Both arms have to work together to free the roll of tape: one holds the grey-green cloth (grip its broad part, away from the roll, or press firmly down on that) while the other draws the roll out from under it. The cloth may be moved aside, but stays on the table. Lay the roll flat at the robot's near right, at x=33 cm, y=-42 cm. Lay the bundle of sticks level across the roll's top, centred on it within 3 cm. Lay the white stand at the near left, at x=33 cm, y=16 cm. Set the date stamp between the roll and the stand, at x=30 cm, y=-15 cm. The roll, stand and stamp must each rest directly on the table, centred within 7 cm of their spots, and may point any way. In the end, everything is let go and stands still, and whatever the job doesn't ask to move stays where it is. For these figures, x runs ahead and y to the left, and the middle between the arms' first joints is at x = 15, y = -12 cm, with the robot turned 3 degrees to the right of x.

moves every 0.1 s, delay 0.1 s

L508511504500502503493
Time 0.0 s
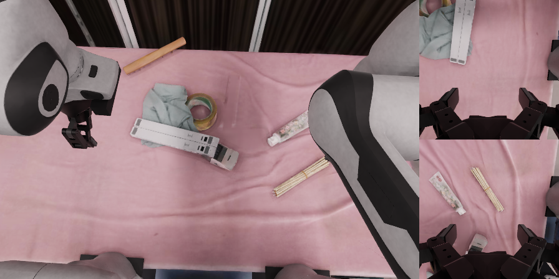C569 R563643303499600497496497400085e559557187 L442644309499600497493497400085e435557194

L515521509501503505493
L527537516502505508495
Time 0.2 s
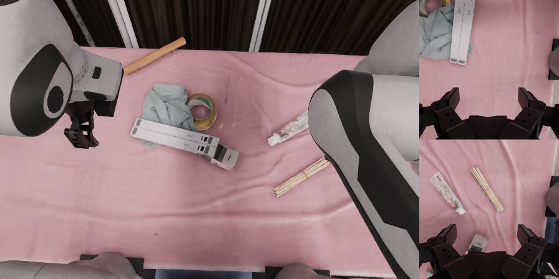C569 R563643303499600497496497400085e559557187 L445647311495600497491497400078e435556197

L531544519502506510500
L534548520502506512500
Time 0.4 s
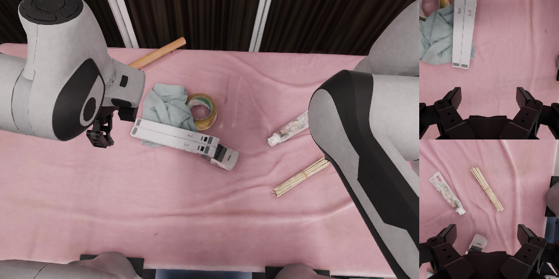C569 R563643303499600497496497400085e559557187 L451656314488599499486498401078e437553204

L535547522503506512500
L534546523504507511500
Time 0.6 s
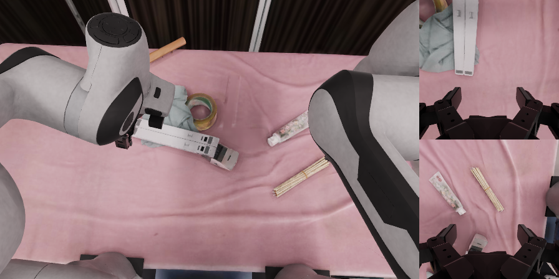C569 R563643303499600497496497400085e559557187 L457664317481598501482498402078e439551212

L533546523504507511500
L530544521503506510500
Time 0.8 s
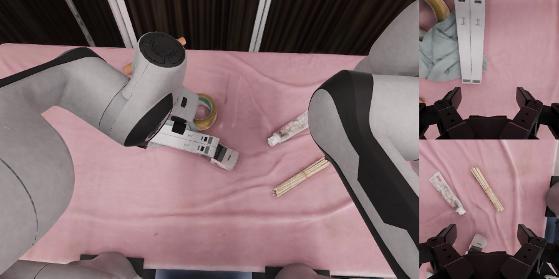C569 R563643303499600497496497400085e559557187 L465674321474596505477499403078e443550225

L528540521503505509500
L520527516503503507500
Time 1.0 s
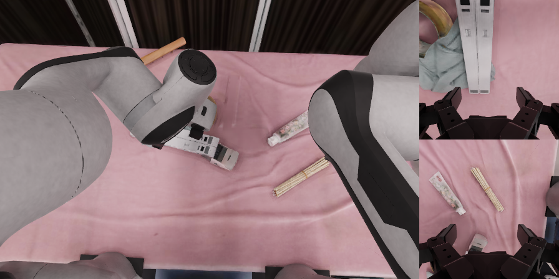C569 R563643303499600497496497400085e559557187 L472685326466594509472499404078e446551242

L513517511503502505500
L504505504
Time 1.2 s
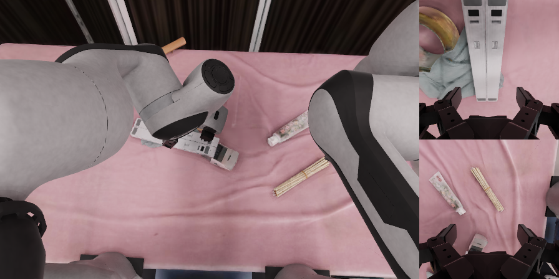C569 R563643303499600497496497400085e559557187 L475689328463592511470499405078e447552249

hold
hold
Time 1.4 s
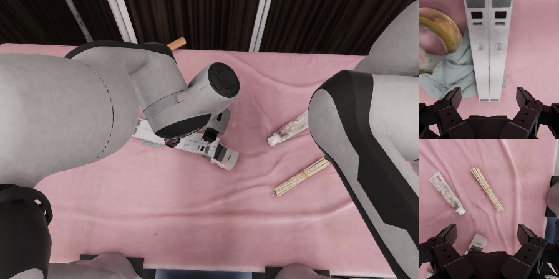C569 R563643303499600497496497400085e559557187 L476689329462592512470500405078e447553250

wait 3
L497513501
L494526502
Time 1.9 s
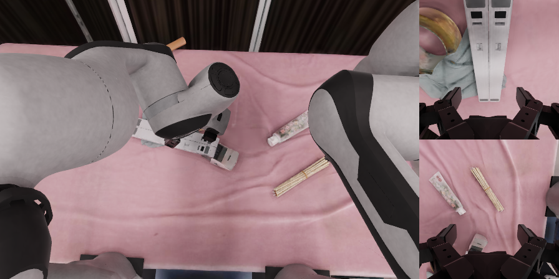C569 R563643303499600497496497400085e559557187 L475690328462592512470500405078e447553251

L494538502
L495539503
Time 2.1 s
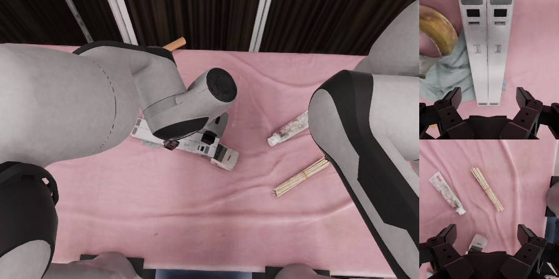C569 R563643303499600497496497400085e559557187 L474698328462592511470499405078e446555258

L498529504
L500522503
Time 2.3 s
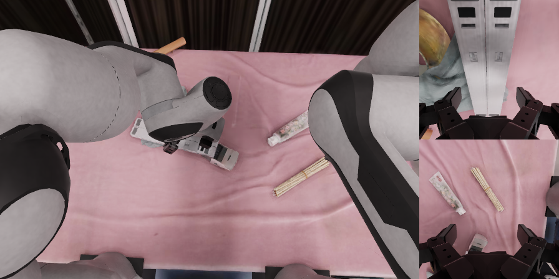C569 R563643303499600497496497400085e559557187 L473704329462592511470499405078e446557263

L502510502
L501503501
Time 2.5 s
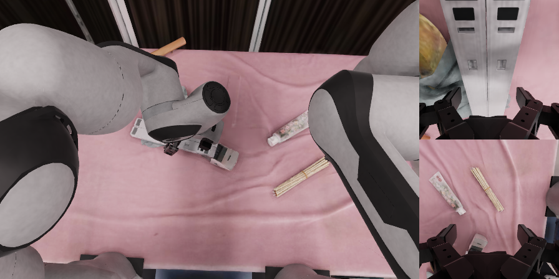C569 R563643303499600497496497400085e559557187 L473707329462592511470499405078e446559267

hold
hold
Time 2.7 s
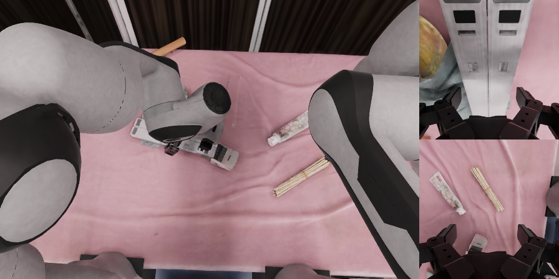C569 R563643303499600497496497400085e559557187 L473708329462592511470500405078e447559267

hold
hold
L500500500500500499460
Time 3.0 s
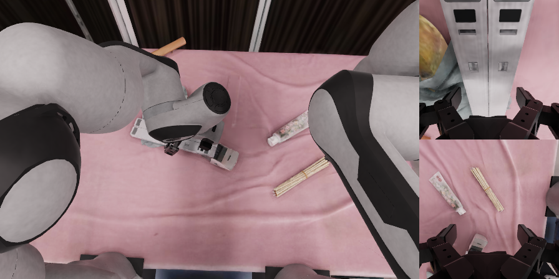C569 R563643303499600497496497400085e559557187 L473708329462592512470500405078e447559267

L500500500500500499460
L500499500500500500460
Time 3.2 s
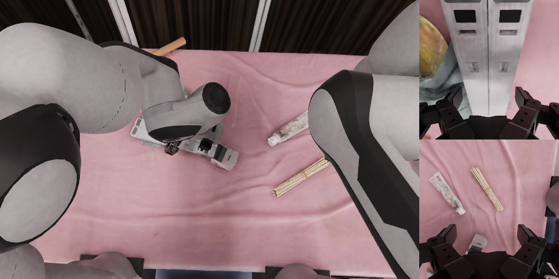C569 R563643303499600497496497400085e559557187 L473708329463592512470500405066e447559267

L500499499500500500460
L501499500500500500460
